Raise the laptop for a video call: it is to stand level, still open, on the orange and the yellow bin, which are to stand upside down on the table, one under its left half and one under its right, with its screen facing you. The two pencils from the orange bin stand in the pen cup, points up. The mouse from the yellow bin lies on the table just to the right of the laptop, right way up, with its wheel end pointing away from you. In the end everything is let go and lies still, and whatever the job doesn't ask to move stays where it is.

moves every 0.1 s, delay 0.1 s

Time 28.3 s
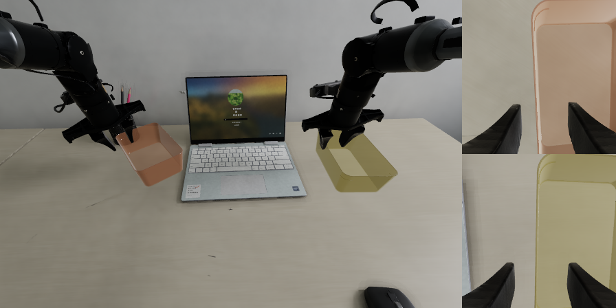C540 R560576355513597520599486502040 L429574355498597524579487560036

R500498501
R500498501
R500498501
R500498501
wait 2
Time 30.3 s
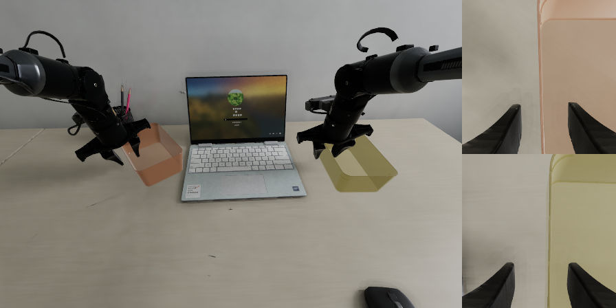C540 R559585357511597523599488501038 L429587356497596526578486561036

R503509497498500498488 L499503497499499500488
R502508497498500498488 L499503497499500500488
R501505498499500499488 L500502497499500500488
R500502499500500499488 L500501498499500500488
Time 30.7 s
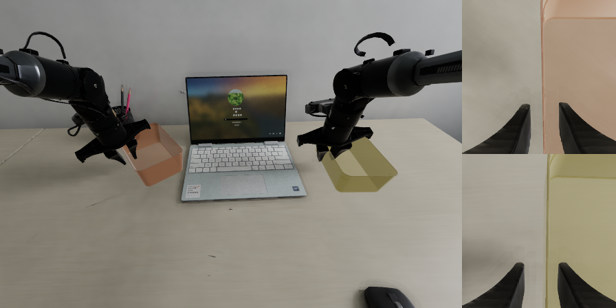C540 R559587357513597521599487501023 L428587355497597526577486562020

R499500500500500500488 L500500499499500500490
R499500500500500500490 L500500500499500500492
R499499500500499500493 L500500500500500500494
R499499500500500500495
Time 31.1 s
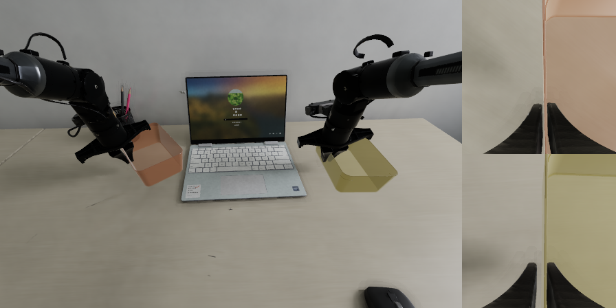C540 R560588356513597521599487500004 L428587355497597525577486562003

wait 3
R500500500500500500504
R500492500 L500492500
R500485500 L500484500
R500478500 L500477500
R500472500 L500471501
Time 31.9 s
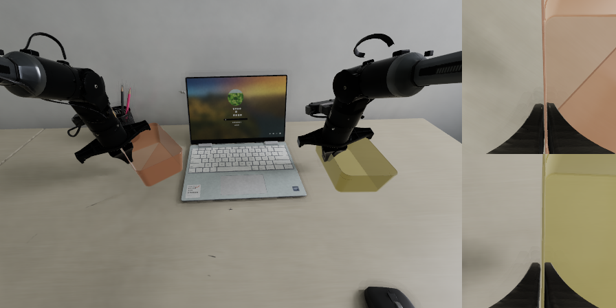C540 R560587356513597521599486500001 L428587354497597524577487562002

R499476500 L500474503
R499482500 L500481504
R498489501 L501487504
R498491500 L501490503
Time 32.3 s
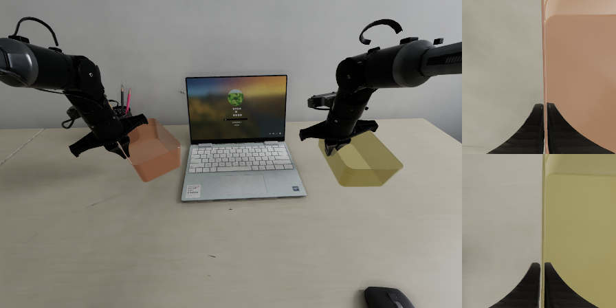C540 R560583356514597520599486500001 L428583354497597523577488562002

R498491500 L500490503
R499492500 L500490503
R499493501 L501491503
R499494501 L501494503
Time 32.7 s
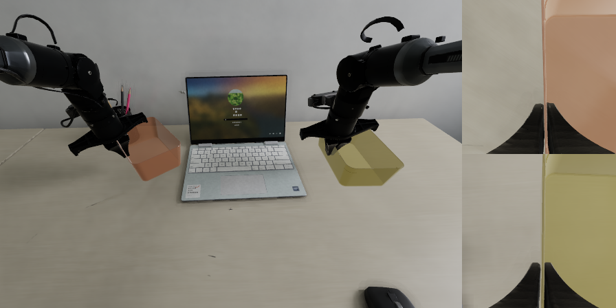C540 R560582356514597520599486500001 L428581354497597524577487562002

R499497500 L500497501
hold
hold
hold
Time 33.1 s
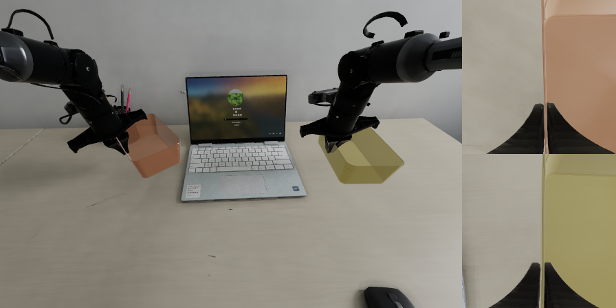C540 R560580357513597521599486500001 L428580355497597525577486562002

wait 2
R501493498504503503500 L500493497503507502500
R502486495509507506500 L500486495508514503500
R502480496513510508500 L500480495512518505500
R504478498515512510500 L500478497514520505500
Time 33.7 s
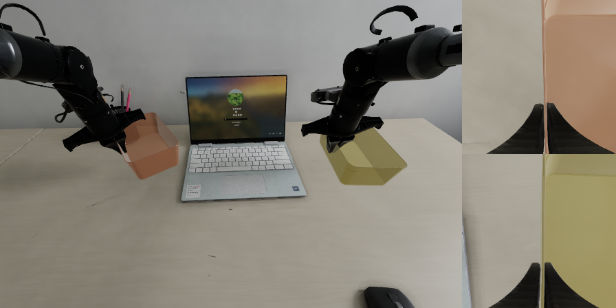C540 R560578354511596524599489497001 L428577353497596529583486554002

R505479499515512510500 L500478497514520506500
R505480499515512510500 L500479496515520507500
R505481498514512511500 L499481496515519508500
R505482498514512511500 L499482497515518508500
